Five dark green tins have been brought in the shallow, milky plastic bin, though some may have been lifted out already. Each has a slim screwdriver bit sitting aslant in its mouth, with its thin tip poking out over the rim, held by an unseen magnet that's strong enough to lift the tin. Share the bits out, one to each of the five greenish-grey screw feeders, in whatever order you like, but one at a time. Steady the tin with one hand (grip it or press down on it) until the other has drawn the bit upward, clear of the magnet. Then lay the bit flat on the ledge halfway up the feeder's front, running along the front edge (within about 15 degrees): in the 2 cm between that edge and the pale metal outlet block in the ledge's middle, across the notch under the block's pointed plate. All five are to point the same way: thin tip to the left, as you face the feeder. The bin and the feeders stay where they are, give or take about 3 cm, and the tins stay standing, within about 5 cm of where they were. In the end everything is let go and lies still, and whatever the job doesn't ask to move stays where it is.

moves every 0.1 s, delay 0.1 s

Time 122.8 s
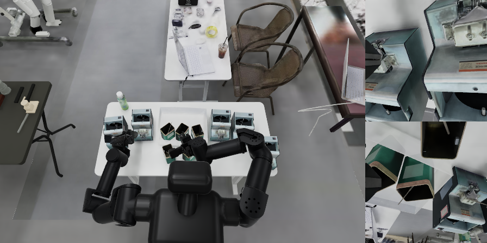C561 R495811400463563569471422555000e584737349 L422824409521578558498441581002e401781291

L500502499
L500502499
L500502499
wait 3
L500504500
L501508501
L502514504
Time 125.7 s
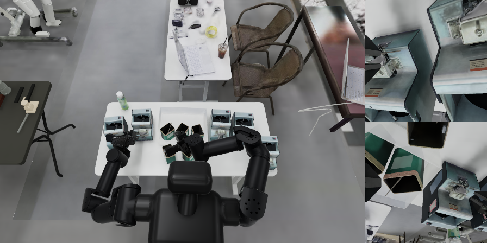C561 R485809403457563565467422553000e579734351 L426825408524579556509440580013e399780292

R457515518501491499500 L529487510506531514500
R465517514500492500500e473517499 L528489511506530514500
R482519508499496499500e486520497 L526490512505530514500
R493519503 L528489513505530514500
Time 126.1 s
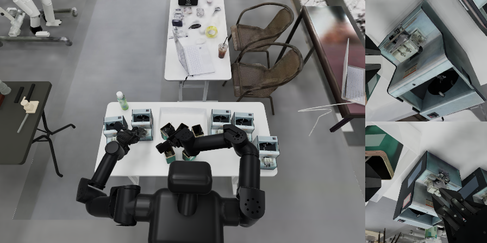C561 R469813410449562560459422547000e567737353 L439820410533580550552440561013e394773302

R498511499 L527487515506529514500
R500505499 L528487515506530513500
R501502500 L529487515506530513500
R501502499e504509497 L529486516506530513500
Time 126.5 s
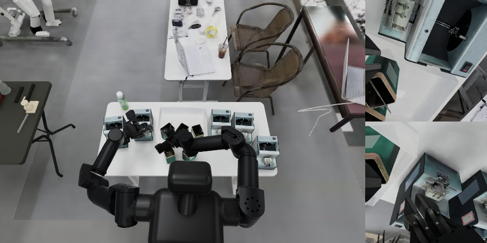C561 R468817410450563559459422548000e565740352 L450817414537583541583450526013e397766317

R501502499e505510497 L531485515506530513500
R501504498 L531485515506530513500
L532486515506531513500
L533487516506531513500
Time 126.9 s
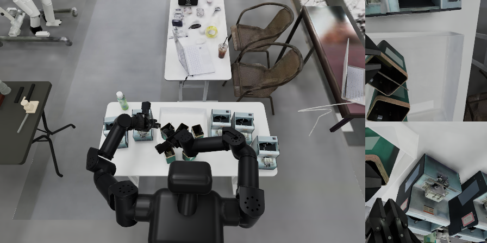C561 R468817410449563559459422548000e566742352 L462813418537588531593467482013e405758334

L532491516506525511500
Re504509497 L531495514505520509500
Re505509497 L521504509502512506500
R501502500 L514507506500505503500
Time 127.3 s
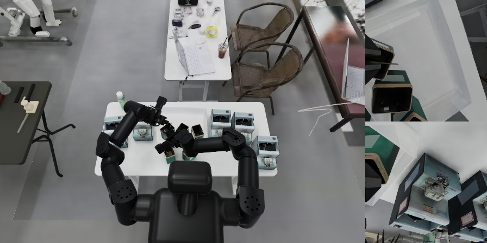C561 R468817410449563559459422548000e566744351 L474811423534590526585482450013e416750346

L505506503
L502502500e499495501
Le497496500
L497501501
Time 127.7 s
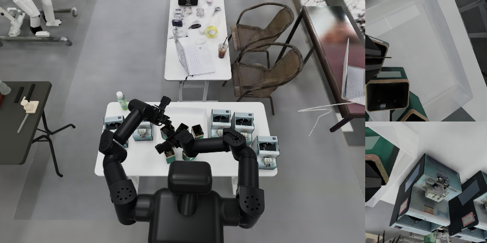C561 R468817410450563559459422548000e566744351 L476813424534591525584482448013e419748348

hold
hold
hold
hold
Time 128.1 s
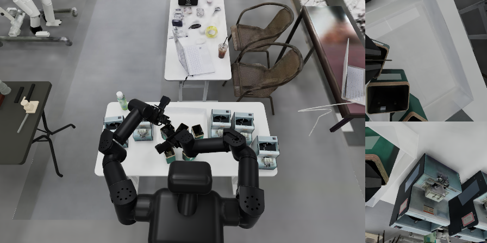C561 R468817410450563559459422548000e566745351 L476813424533591525584483448013e419748348

R500503500 L502503500
R500506499 L503505501
R500512499 L504511503
R499517498 L505516505
R499516498e499516494 L507519504
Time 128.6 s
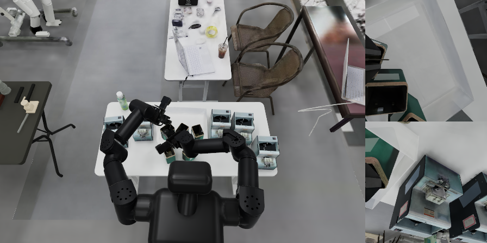C561 R468820410450563559460422548000e566747350 L477815425534591525584483448013e420748349

R499512498e500515494 L507519503
R499507498 L505515502
R501504499 L503511501
R501504498 L501506501
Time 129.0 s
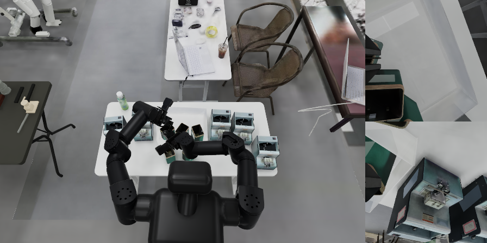C561 R467823410449562559460422547000e565750349 L479821427534591525584483448013e424749349

R501504498 L500503500
R501504498 L500502500501500500486
R502504498 L500501500501500500486
R502504498 L499501499500500500494
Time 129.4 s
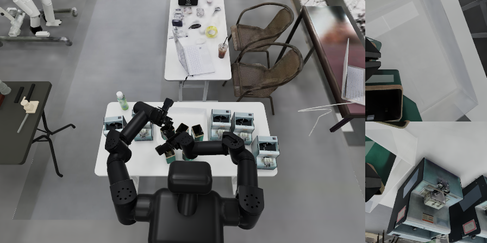C561 R467823410449562559460422547000e565750349 L480822427534591525584483448004e424750350

R501504498
R501504498 L499483499
R501504498 L499465499
R504504500e504508496 L502463502
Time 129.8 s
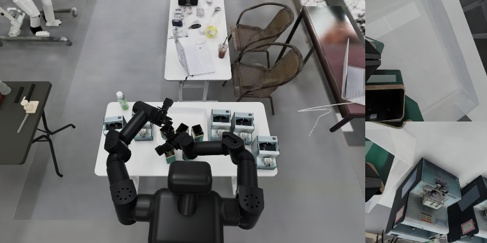C561 R467823410449562559460422547000e565751349 L479819426533591524584483448002e423749350

R503504500e504508496 L501472505
R502498498499500500514 L500487502e496489502
R502492498499500500512 L500493503e496490502
R512482493498498495510 L494494502
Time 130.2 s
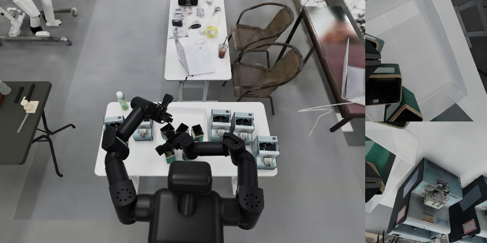C561 R467823410449562559460422548005e567751348 L480810426534591524584482448002e422745350

R522475490497495489500 L494489500501499500498
R535472486497491481500 L484489496500492497498
R546475482495488474500e523452509 L475490492499486494498
R551479480495486471500e520452506 L466498489498477491498
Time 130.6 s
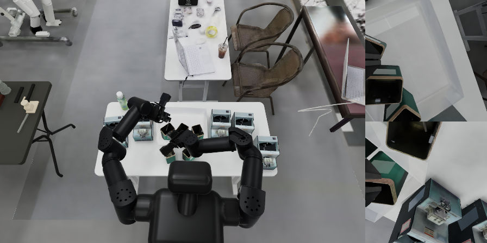C561 R480817402460578548440438550011e574740351 L476807425534590527587480454002e417745348

R551480481495486472500 L467501489497470488498
R551481481495486471500 L468507487496467487498e463527457
R551482482494486471500 L470509487496467487498e467524455
R544489486496489477500 L471510485496468488498
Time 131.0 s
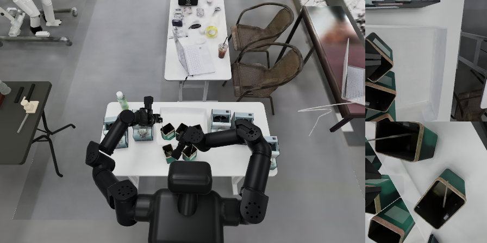C561 R502813391489595531412477542011e579722352 L464805422536585539593463495002e403755334

R538496491498491482500 L473509485496468487498
R523503496499494490500e507500498 L473509484496469487498
R510506502501498497500e506509499 L473510484495469487498
R502505502 L472510483495469488498
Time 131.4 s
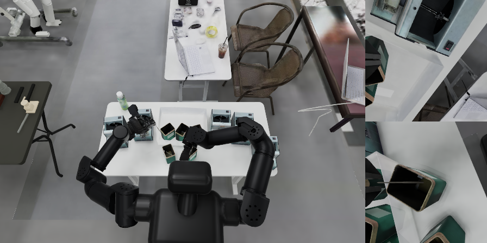C561 R515813386507596526406498533011e581716352 L452807419531581550576448538002e394762318

R499500502 L471509483496468488498
R498497503 L469509482496468487498
R498497503 L468510481496469487498e505521467
R497497503 L463511480496469487498e508521468
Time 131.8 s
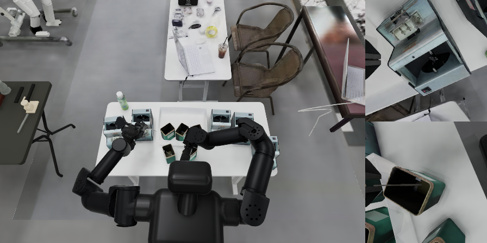C561 R516814386507597525406498534011e581717352 L439810414519579558540440569002e391768304

R497497503 L459511479496469486498
R498498502 L451511477496474489498
R499498501 L446511475497479491498
L441512474499488495498
